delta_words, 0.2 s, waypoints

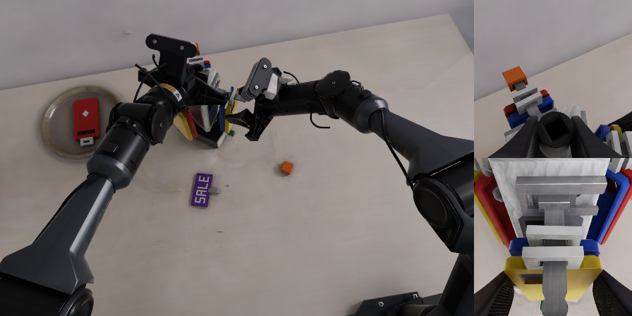R -2 630 379, -76 60 26, 33 0 94, 59. L -78 551 403, 27 55 79, 95 0 -32, 24. Camera 764, 0 92 38, 100 0 0

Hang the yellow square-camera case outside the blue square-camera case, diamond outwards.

R right 0 close 40 L right 0 close 24
